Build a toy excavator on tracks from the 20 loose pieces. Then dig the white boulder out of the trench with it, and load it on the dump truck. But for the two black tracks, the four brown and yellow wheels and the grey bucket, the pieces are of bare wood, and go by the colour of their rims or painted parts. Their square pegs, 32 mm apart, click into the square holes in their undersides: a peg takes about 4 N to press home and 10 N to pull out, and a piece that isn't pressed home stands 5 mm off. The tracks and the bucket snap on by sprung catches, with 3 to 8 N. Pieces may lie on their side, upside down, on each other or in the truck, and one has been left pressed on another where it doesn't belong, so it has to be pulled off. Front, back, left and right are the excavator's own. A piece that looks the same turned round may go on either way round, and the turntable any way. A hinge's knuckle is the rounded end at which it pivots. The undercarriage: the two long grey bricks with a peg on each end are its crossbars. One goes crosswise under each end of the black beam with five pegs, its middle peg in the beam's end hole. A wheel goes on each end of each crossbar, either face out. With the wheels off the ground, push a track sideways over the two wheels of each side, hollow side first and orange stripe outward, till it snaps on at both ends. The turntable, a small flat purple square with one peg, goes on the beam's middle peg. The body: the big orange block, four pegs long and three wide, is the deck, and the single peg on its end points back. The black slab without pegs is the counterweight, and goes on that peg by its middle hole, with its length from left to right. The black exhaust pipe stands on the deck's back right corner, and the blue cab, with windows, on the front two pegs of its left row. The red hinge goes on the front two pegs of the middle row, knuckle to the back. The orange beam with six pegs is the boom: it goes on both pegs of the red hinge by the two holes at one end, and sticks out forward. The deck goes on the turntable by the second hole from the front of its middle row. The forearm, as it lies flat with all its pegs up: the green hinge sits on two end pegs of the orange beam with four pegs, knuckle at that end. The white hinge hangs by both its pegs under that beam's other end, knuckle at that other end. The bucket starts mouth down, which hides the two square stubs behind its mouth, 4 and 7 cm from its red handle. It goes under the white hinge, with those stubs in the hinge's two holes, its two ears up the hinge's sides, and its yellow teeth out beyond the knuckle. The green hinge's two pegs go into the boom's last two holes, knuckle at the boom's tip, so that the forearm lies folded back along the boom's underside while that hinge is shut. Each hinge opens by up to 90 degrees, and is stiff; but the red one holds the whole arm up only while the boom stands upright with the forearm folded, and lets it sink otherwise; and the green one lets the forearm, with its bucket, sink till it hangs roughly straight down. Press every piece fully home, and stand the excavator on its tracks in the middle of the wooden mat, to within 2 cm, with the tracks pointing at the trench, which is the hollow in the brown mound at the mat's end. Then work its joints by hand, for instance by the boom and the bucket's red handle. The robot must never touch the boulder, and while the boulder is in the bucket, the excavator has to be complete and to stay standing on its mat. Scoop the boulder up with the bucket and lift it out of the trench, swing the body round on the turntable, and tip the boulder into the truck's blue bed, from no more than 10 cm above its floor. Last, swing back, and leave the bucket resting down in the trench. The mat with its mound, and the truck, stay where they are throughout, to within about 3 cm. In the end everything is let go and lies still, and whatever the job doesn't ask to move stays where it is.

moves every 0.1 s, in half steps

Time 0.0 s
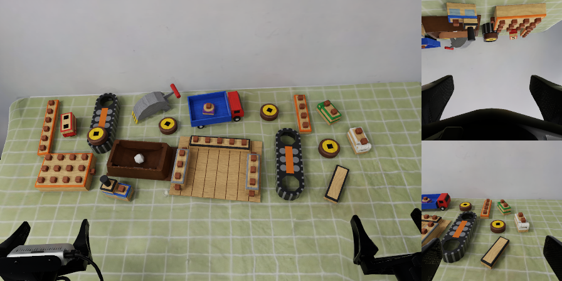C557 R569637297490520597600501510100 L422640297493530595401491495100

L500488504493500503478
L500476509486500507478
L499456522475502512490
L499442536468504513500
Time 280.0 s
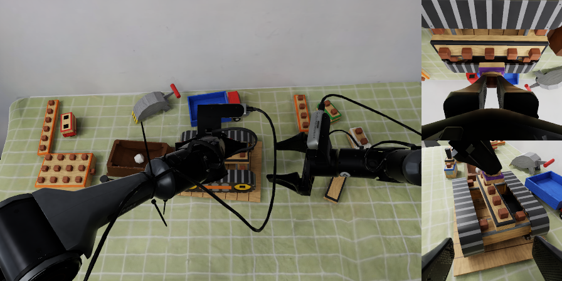C557 R527656335413540527530501596077 L495652347504577564400501505012

L499506494
L499506494
L500506496
hold
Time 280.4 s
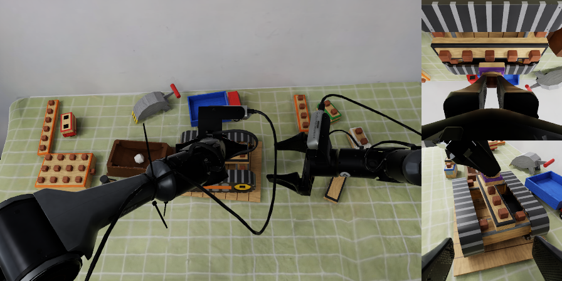C557 R527656335413540527530501596077 L495653346503577564400500506012

hold
hold
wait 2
L497506499
L499510498499498503490
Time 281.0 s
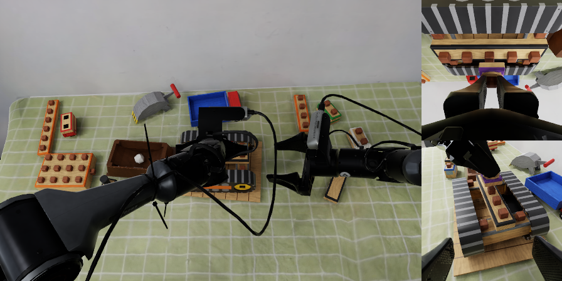C557 R527656335413540527530501596077 L495653346503577564400499505012

L500514500
L500514500
L501508502
hold
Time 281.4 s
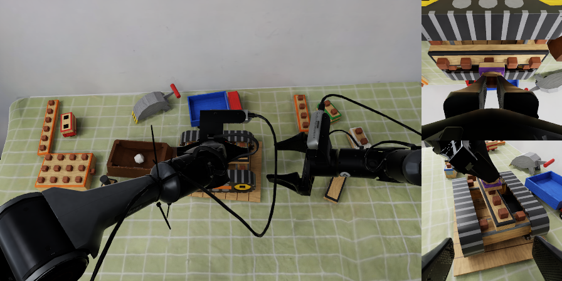C557 R527656335413540527530501596077 L495656346502577564400498505012

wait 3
L502498499
L504498500
L503500501
L503502501
L501502502
L501504502
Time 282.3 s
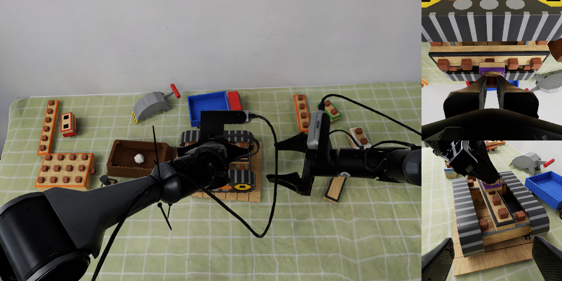C557 R527656335413540527530501596077 L495656346502577564400498505012

L501506502
L503508501
L502508499
L502508499
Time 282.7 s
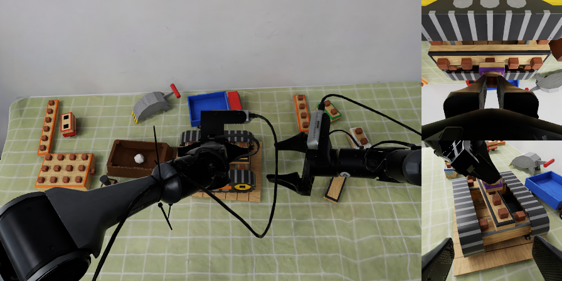C557 R527656335413540527530501596077 L495656346502576564400498505012

L499508498
L499508498
L499508498
L499508498
L499506498
L499506498
L499506498
L499506498
L499506498
L499506498
L499504498
L499498498
L497492499
L497486499
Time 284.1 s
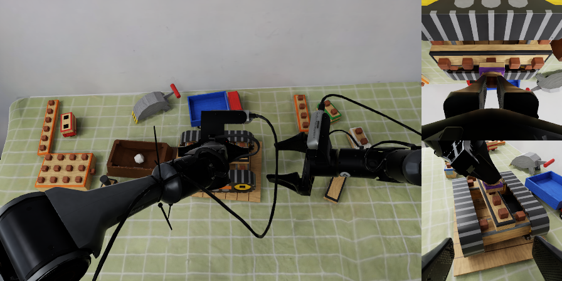C557 R527656335413540527530501596077 L495656346502576564400499505012

L497478499
L497476499
L499474503
L500474504
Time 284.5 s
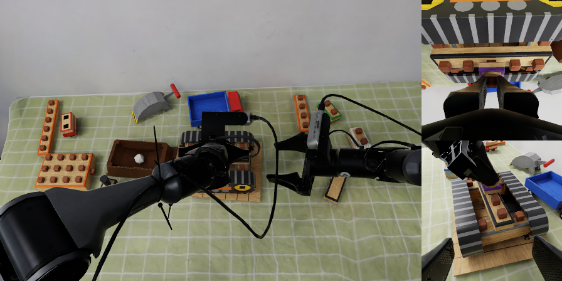C557 R527656335413540527530501596077 L496657345503578563400498507012

L500474504
L500476504
L500480504
L500486504
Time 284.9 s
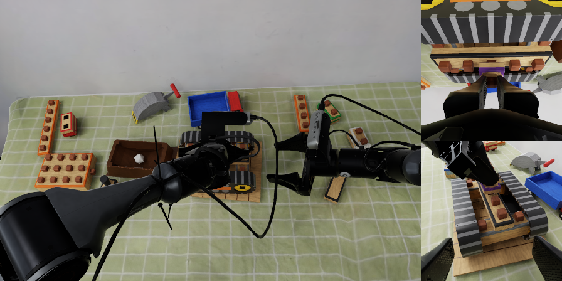C557 R527656335413540527530501596077 L495657345502578563400498506012

L500488504
L500488504
L500488504
L500488504
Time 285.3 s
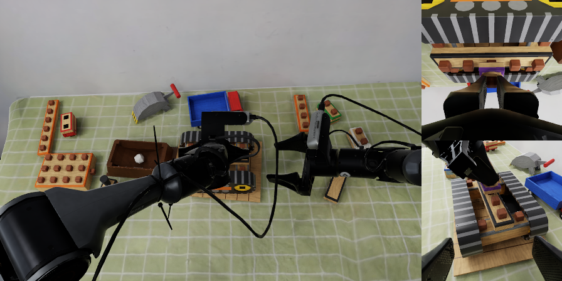C557 R527656335413540527530501596077 L495657345502578563400499506012

L500488504
L500488504
L500488504
L500490504
L499490503
L501490502
L501492502
L501492502
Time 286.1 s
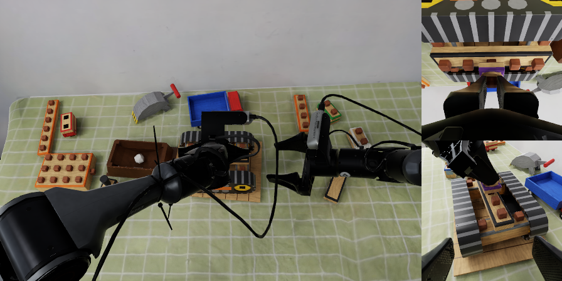C557 R527656335413540527530501596077 L495656345502577563400498505012

L501494502
L501496502
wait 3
L500500500501502497490
L499500498
